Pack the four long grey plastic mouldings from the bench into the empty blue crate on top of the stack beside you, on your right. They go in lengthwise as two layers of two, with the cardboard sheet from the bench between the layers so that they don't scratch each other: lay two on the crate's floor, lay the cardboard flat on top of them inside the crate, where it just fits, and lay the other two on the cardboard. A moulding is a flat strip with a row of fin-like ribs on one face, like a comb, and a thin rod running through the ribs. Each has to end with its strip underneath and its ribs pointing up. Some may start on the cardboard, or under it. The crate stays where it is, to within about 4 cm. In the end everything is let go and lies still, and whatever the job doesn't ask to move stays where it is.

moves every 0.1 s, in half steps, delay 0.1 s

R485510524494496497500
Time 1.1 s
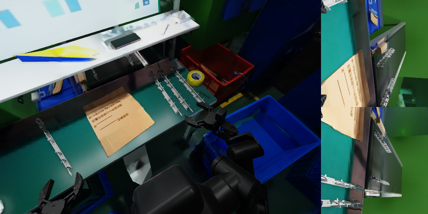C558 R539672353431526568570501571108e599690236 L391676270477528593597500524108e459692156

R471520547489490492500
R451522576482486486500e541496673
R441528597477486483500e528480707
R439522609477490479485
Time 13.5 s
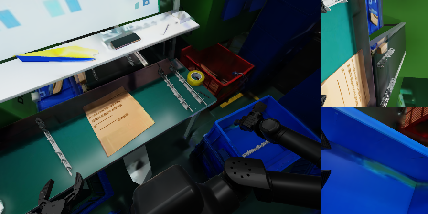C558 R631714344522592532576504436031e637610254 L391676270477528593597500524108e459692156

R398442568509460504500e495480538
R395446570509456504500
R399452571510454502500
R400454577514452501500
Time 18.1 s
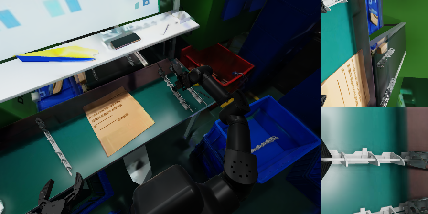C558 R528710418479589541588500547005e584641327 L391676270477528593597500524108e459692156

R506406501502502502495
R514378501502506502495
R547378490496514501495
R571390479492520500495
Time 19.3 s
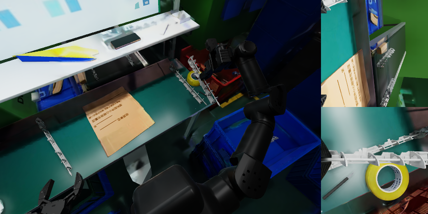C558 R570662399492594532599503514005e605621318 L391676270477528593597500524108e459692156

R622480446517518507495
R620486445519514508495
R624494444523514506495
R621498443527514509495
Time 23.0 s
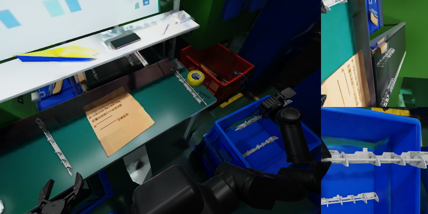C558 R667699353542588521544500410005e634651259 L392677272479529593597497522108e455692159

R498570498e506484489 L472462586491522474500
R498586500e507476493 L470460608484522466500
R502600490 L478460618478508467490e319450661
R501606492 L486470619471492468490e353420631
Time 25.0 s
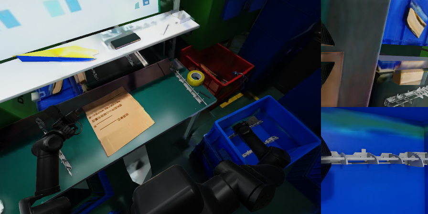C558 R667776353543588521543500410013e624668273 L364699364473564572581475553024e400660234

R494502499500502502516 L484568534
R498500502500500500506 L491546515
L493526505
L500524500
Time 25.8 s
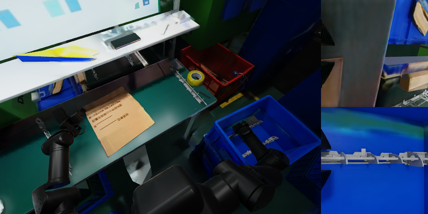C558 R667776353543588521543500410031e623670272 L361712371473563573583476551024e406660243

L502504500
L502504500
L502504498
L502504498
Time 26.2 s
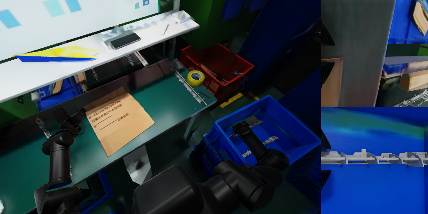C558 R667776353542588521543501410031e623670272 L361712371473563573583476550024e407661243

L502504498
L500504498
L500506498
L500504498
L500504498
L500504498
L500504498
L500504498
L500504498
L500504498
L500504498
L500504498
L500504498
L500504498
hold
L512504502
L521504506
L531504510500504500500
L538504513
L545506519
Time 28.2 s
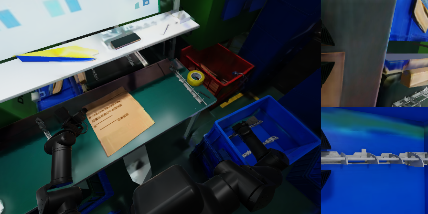C558 R667776353542588521543501410031e623670272 L364712372474562574583476550024e407662243

L556506527500504498500
L564504528500506498500
L570506529e525512519
L583504534500506498500
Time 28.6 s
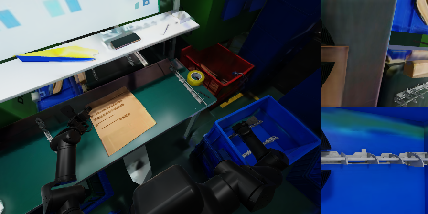C558 R667776353542588521543501410031e623670272 L373712376475562574584476549024e410663245

L574502528e527514519
L595500536500506498500
L567498521
L562502516
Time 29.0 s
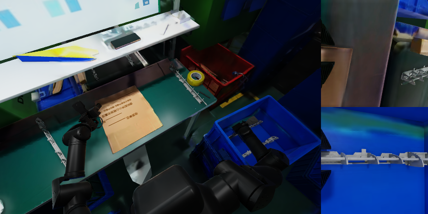C558 R667776353542588521543501410031e623670272 L387712382476563574585476548024e415666248

L570500517
L568504515
L569508511
L570506507498502500500
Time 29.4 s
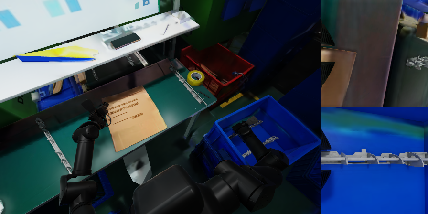C558 R667776353542588521543501410031e623670272 L399712385476562574584476548024e419669250

L573510503
L576506498
L574508494
L575510490
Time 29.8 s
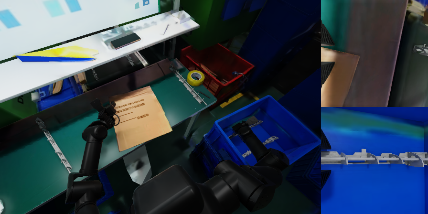C558 R667776353542588521543501410031e623670272 L412712385476563574584476548024e423673250

L574510487498504498500
L572510483
L573510479
L572508475496504499500e503516486
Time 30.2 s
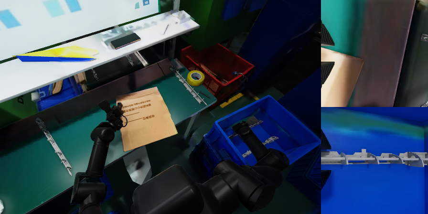C558 R667776353542588521543501410031e623670272 L424712382477563574584475548024e426677248

L573508471e501514486
L565504467
L565508465
L562512463498502498500
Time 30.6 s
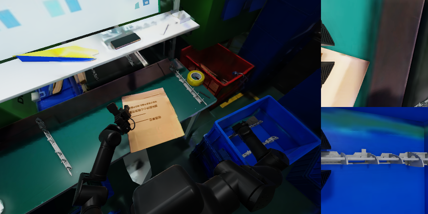C558 R667776353542588521543501410031e623670272 L436712377477564573585476547024e427681245

L560508460
L561508458496504499500e499514482
L556512460e497512483
L538510472
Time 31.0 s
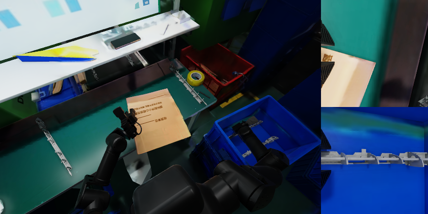C558 R667776353542588521543501410031e623670272 L447712369478565573584475547024e429685241

L531510475
L529508475
L529508475
L526508479496502499500e491498494
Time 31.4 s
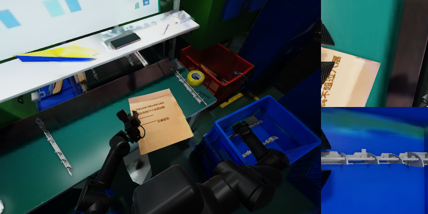C558 R667776353542588521543501410031e623670272 L452712365478565573585475547024e429687239

L519506485e488494500
L514506488
L515506486
L517506487
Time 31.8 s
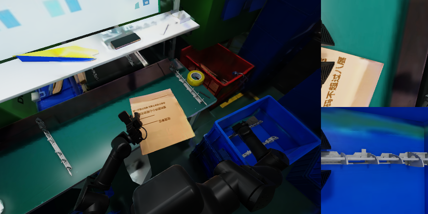C558 R667776353542588521543501410031e623670272 L454712362479566572585476547024e428687238

L517506487
L517506487
L514508490e488494500
L509506494e487492502
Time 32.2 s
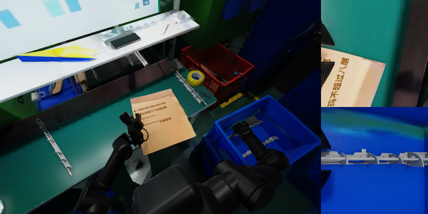C558 R667776353542588521543501410031e623670272 L456712360479566572585475547024e428687237

L507506495
L507506495
L505506495
L500500500500500500500
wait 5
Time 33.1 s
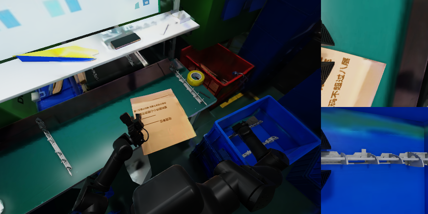C558 R667776353542588521543501410031e623670272 L457712360479566572585475547024e427686237

hold
hold
R498470498 L483480491
R496438497498496500500 L467460482498498500500
R497402495496486491500 L426444472494496501500
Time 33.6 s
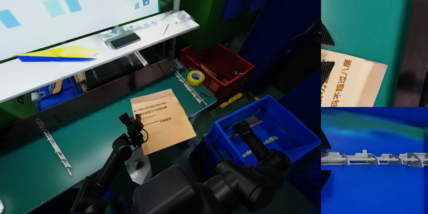C558 R665773353542588521543500410031e625668270 L455712358479567571585476547024e424685236

R489380492495478485500 L398436467494494501500
R479376484490466478500 L375444462492490500500
R473376479485456471500 L378458457490490500500
R466392475482446466500 L372468456489490502500
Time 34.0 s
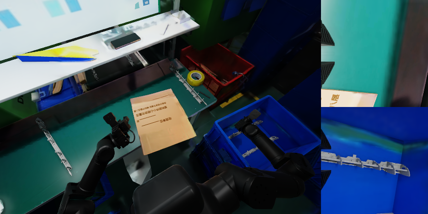C558 R662749351548584524559489420031e633655261 L436705349477574563583481553024e413680231

R462404475481440462500 L374476456487490502500
R461420470481438460500 L372478456487490502500e457468468
R462430473481438460500 L372478458489490502500e459466468
R460440472479438461500e511414484 L370474455489488502505
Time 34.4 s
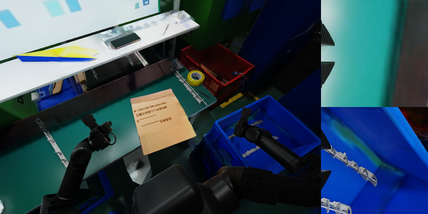C558 R654730347557573538580461454031e637640254 L411703339473580553580488559024e403673224

R460444474479438459500e506412489 L372470454489490502505
R460448472479436459500 L374464454492490500505
R459452470479436461500 L374462454492490500500
R455452467481438462505 L376458454494492501500
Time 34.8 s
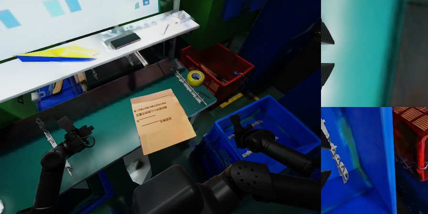C558 R645718343555563556576435499031e638624250 L386700328470585543576494565029e395664218

R451452466483436462505 L378452455494492501500
R445456459482436464505 L379452453496490501500e473438483
R440458450482436466500e464378506 L380452455496492501500e476440487
R427464444485432471500e452372517 L383470450494494501500
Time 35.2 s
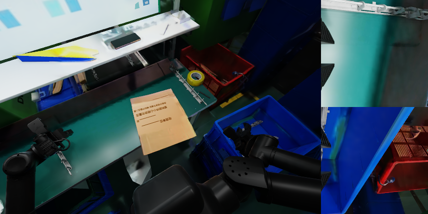C558 R633707338540556573546419537036e634605247 L361692318468587537572498569030e390653214

R421470434485430473500 L389480451496494499500
R415488421485436481505 L414498457498494502500
R408498418487438492505 L442510471
R403510419494442501506 L478510488
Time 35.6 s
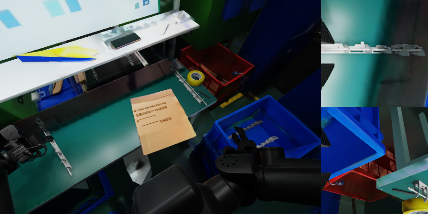C558 R613701327507557582509418556039e625585253 L342691308466588533570500571030e388646213

R405518423499448504500e497500579 L493498497
R394526433504452509500e521538585 L503494505
R387528442508452512500 L501494504
R382528455516456513505 L501494504
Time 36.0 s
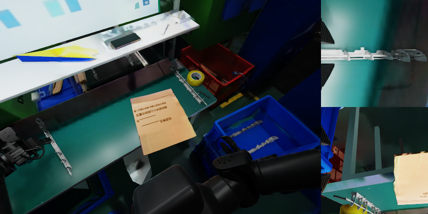C558 R590703314472553580490415552043e626587266 L340692306466589532570500572030e388646212

R380526467524458515505 L501494504
R373526480531462520500 L501494506
R372526488534466523500e509678591 L501494506
R365526491534468523500e479682600 L501494504
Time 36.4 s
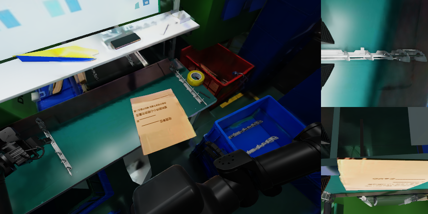C558 R566707309445532577487406530047e632612280 L339692306466589532570501572030e388646212

R365528493534468523500 L503496505
R368526498529472520500 L503496505
R373524503526478515500 L501494504e498490498
R399514506516488511500 L501494504e498488498
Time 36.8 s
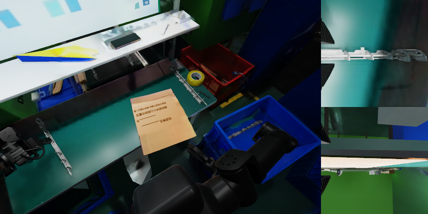C558 R539713308427507568496400506047e624644296 L340692307467589532570500572030e388646212

R422510506509494506500 L499494504
R460504505e488526500 L503494507
R486500501e503506493 L501494506
R504504499 L501494504
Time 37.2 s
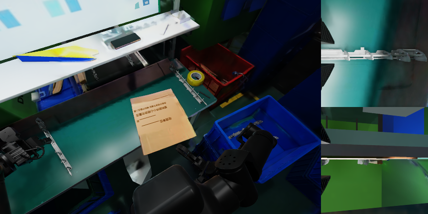C558 R526714309424499565500400500047e617656301 L340692307466589532570500572030e387645211

L501496504
L501496504
L501496504
L501496504
L501496504
L501496504
L501496504
L502496502
L502496502
hold
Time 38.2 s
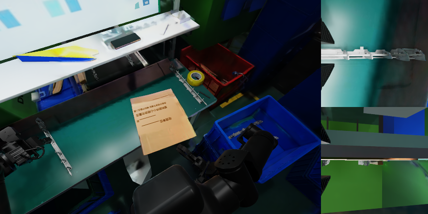C558 R526714309424500565500400500047e617656300 L340692307466588533570500571030e387645211

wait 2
R488500512500498500492
R473500523500498500492
R466496528500500502484
R464496528500500502488
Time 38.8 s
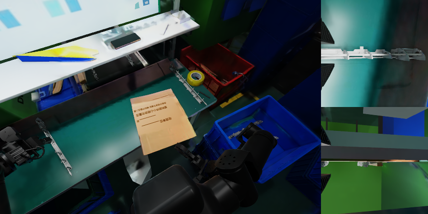C558 R524715312424501565499400500040e616656301 L340692307466588533570500571030e387645211

R464496528500498502483
R466496528500498502488
R481496517502500502471
R491496504502500502476
